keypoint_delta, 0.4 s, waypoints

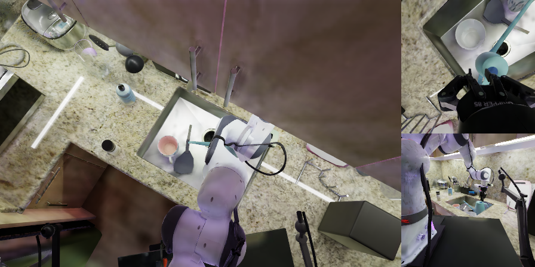R 187 1306 243, -9 98 -15, -43 10 90, 41. Camera 1372, 0 97 23, 100 0 0

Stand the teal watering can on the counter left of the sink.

R571525547450502517488492537
